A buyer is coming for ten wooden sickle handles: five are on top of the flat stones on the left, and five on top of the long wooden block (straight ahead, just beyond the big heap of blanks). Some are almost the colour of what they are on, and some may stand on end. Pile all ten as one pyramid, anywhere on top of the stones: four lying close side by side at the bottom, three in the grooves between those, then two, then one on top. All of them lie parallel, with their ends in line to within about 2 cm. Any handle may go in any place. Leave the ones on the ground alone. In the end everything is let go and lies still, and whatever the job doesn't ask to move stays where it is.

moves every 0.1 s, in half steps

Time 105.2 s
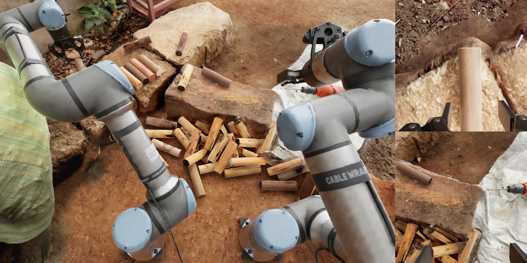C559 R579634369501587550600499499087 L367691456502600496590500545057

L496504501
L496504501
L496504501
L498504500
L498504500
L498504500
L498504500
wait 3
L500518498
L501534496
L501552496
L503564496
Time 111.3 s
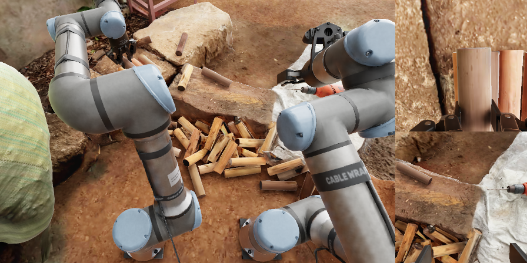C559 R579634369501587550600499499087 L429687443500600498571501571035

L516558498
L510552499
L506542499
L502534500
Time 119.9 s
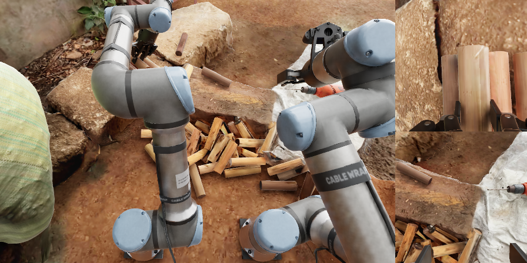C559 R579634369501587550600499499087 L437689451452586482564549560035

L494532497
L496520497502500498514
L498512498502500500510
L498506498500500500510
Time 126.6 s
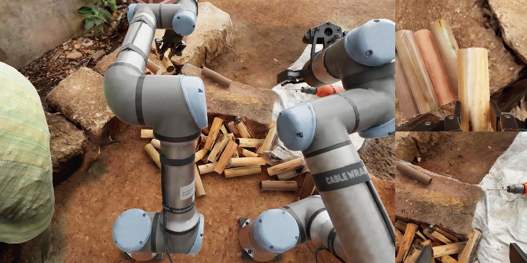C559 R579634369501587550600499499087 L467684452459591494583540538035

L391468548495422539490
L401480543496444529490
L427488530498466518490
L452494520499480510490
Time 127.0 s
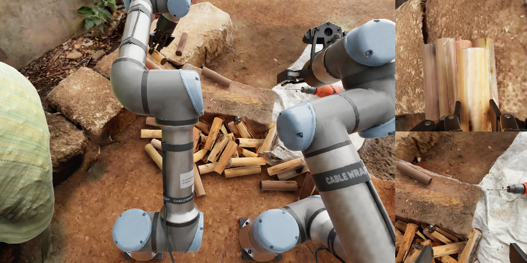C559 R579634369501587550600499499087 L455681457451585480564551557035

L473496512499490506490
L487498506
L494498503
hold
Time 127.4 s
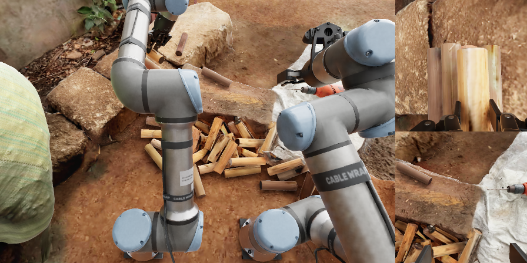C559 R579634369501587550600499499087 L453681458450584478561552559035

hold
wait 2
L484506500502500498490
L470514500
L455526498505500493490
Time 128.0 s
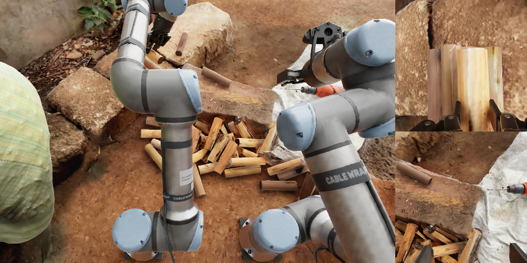C559 R579634369501587550600499499087 L452682458450584478561552559035

L449532496507500493490
L453538494507502493490
L459544493505502493490
L471542494503502496490
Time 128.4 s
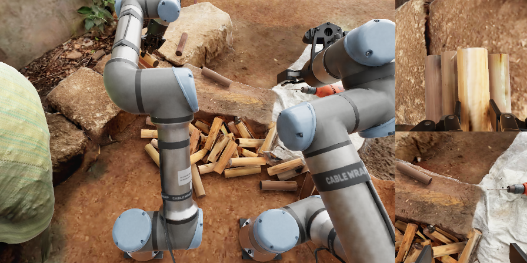C559 R579634369501587550600499499087 L446687458452586480563549560035

L479540493
L487530494
L491522495
L496514497502500500514
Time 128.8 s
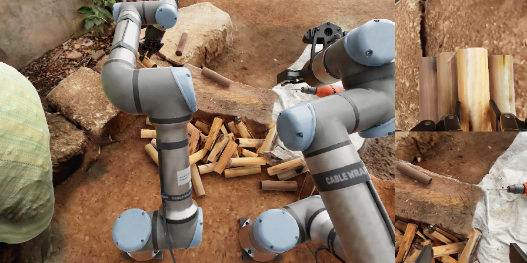C559 R579634369501587550600499499087 L444691457453586481563548560035

L498506498502500500510
L500502498502500500510
L500500498502500500510
L500498498500500500510
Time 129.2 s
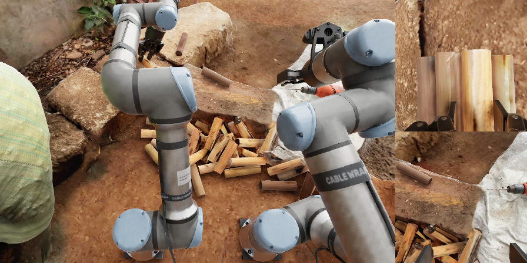C559 R579634369501587550600499499087 L444692457453586481563548561046

hold
hold
hold
hold
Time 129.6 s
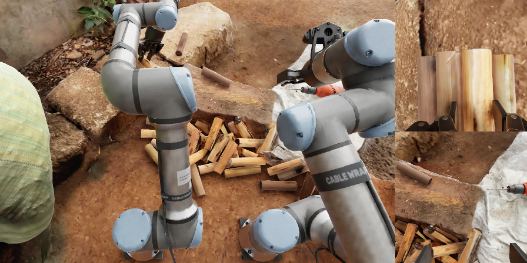C559 R579634369501587550600499499087 L444692457453586481563548561045

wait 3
L507484505
L513468510
L548452512502498500500
L582442514502498498500
L627456502509492493500
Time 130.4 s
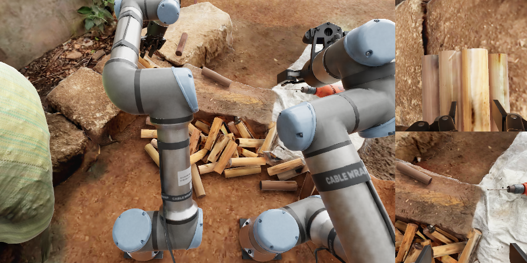C559 R579634369501587550600499499087 L448687458453586481563548561045

L662472489517488488500
L685492478524480483509
L700504470530476480509
L707512465533472478513
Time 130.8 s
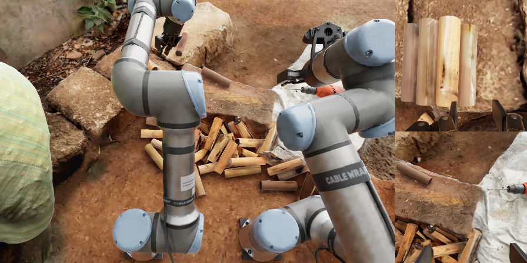C559 R579634369501587550600499499087 L469685457460590486561538570047

L711518463535470475513
L713520461537470475507
L713520461537470473500
L712520459537470473500
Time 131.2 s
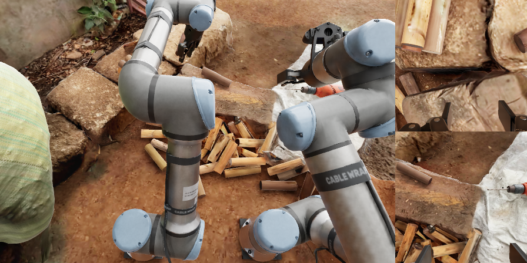C559 R579634369501587550600499499087 L494687452470595496554520581058

L712520459537470473500
L705522462531474478500
L697524463526478481500
L657534470517484488500
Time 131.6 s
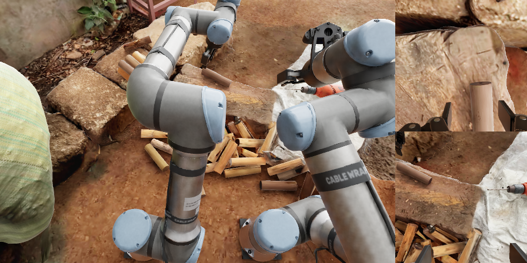C559 R579634369501587550600499499087 L518689448479598506546504589057

L620542476511490493500
L577536484505494495500
L545530490
L526520495
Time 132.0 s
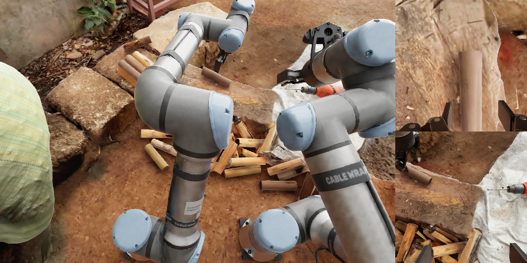C559 R579634369501587550600499499087 L529693446482598509543500590057

L514512496
L508510497
L504508498
L504506498
L502506500
L502506500
L502506500
L502506500
L502506500
L502504500
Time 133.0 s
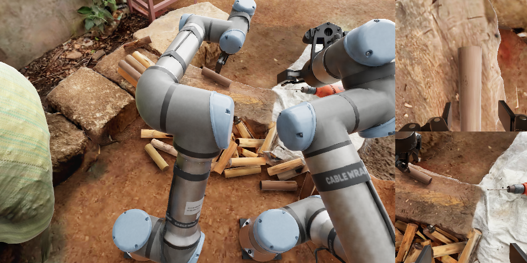C559 R579634369501587550600499499087 L530694446482598509543499590057

L502504500
L502502498
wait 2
L498516498
L496532501
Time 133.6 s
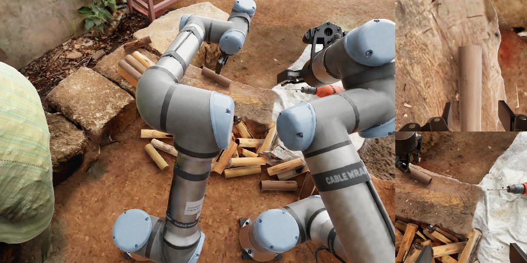C559 R579634369501587550600499499087 L531695446482598509543500590057

L492550501
L488564504500502502500
L486566504
L485566506
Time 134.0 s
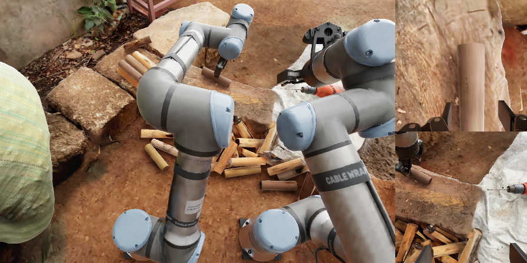C559 R579634369501587550600499499087 L530701446482598509543500590057

L486556504
L488548504
L490536503
L492528503
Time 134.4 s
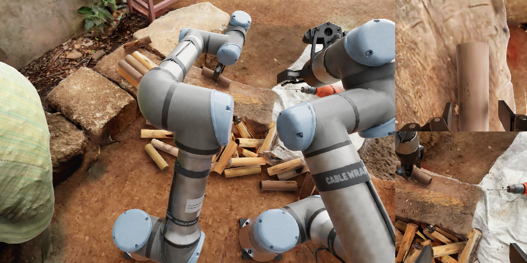C559 R579634369501587550600499499087 L529707446481598509544500590057

L494518503
L494512503
L496508501500500500460
L496506501500500500460
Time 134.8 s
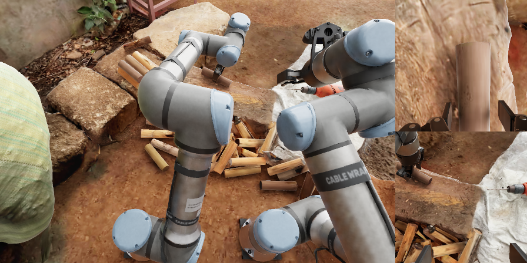C559 R579634369501587550600499499087 L528709446481598509544500590057

L496504501500500500460
hold
L498500500500500500460
L498500500500500500466
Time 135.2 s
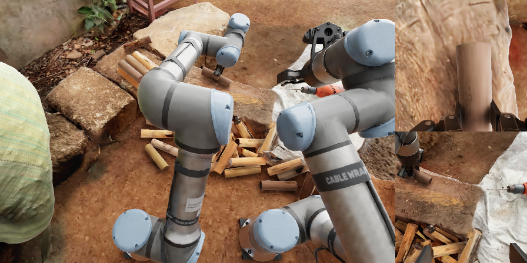C559 R579634369501587550600499499087 L528709446481598510544500590034

L498500500500500500466
L498482500500500500466
L498464500
L470436502
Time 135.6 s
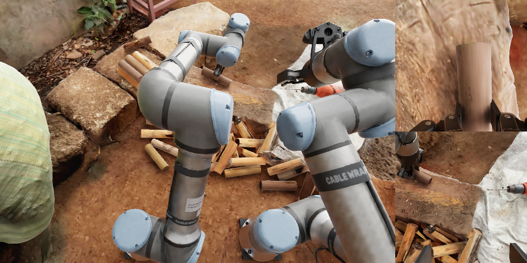C559 R579634369501587550600499499087 L528709446481598509544500590034

L444408505500502500490
L401398511498508496490
L363400514495514493490
L335406515493520489490
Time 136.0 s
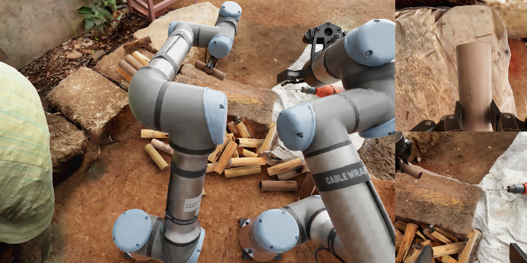C559 R579634369501587550600499499087 L517698448483598508546500589034

L316414516490524487490
L308420513490528487490
L304422513488530485490
L302422513488530485490
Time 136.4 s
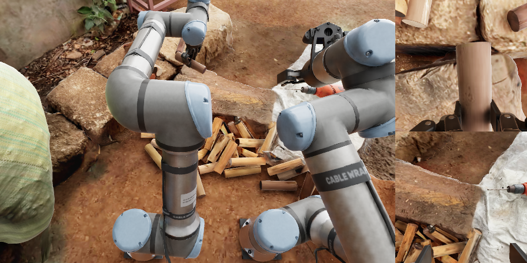C559 R579634369501587550600499499087 L495689450489599505556502583034

L300422514488532485490
L300420514490532485490
L300422514490532485490
L306424513492526487490
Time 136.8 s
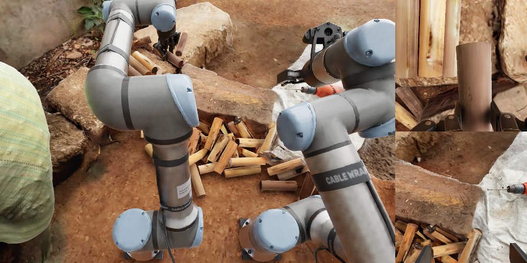C559 R579634369501587550600499499087 L471680452496600501566502575034

L312428514493522489490
L342450512495516491490
L370468509495510495490
L414482505498506496490
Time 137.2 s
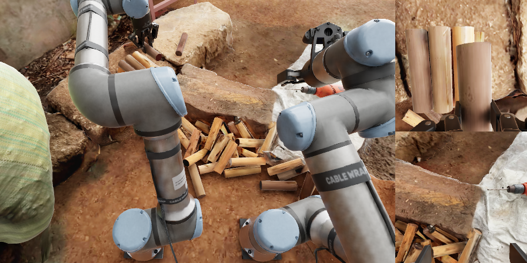C559 R579634369501587550600499499087 L451674453500600499572501570034

L448490503
L472494502
L486496502
L494496501
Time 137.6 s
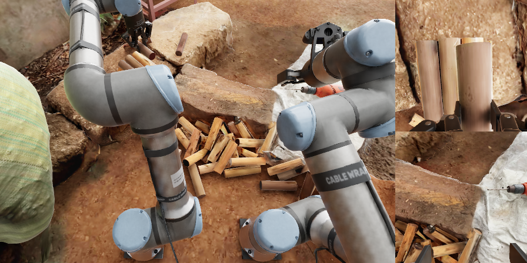C559 R579634369501587550600499499087 L446673453500600498572501569034

hold
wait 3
L494514501
L484528502
L476546503502498502490
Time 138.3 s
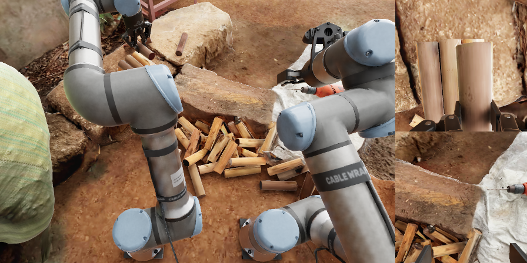C559 R579634369501587550600499499087 L445674454500600499572501569034

L470562504
L474566503
L478566503
L486560500
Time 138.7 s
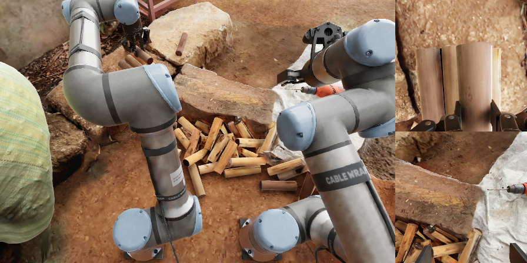C559 R579634369501587550600499499087 L442681454500600499572501569034

L492554499
L494542499
L496532499
L498522500500500500514
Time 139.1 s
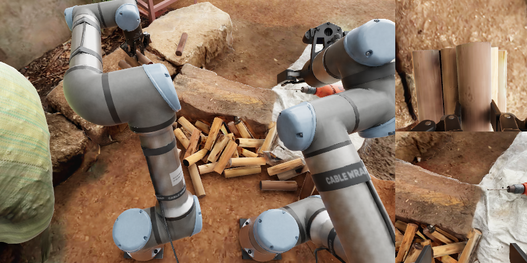C559 R579634369501587550600499499087 L441686454500600500572501569034

L498514500500500500509
L498510500500500500509
L500506500500500500509
L500504498500500500509
